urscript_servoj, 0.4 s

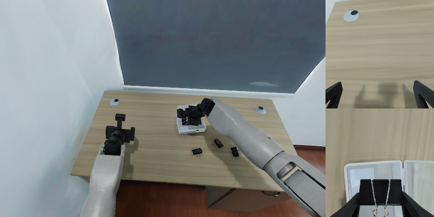R joints -36 -23 48 66 24 -13 56, 687 -73 90, 24 40 -89, 96 5 28, 49. L joints -5 8 -1 -97 0 40 0, 607 272 125, 80 6 -60, -2 -99 -13, 89. Torso joints -205. Base. Camera 158 62 841, 63 0 -77, 0 -100 0
servoj([-0.6278, -0.4098, 0.8368, 1.1492, 0.4215, -0.2248, 0.9840]) # right
rq_move(115) # right
servoj([-0.0835, 0.1338, -0.0155, -1.7014, 0.0026, 0.6918, -0.0079]) # left
rq_move(2) # left
set_torso([-0.205])
set_base([0.000, 0.000, 0.0000])

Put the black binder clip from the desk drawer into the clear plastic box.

servoj([-0.6307, -0.3662, 0.8525, 1.0507, 0.4306, -0.1753, 0.9432]) # right
rq_move(145) # right
set_base([0.000, 0.000, -0.0002])
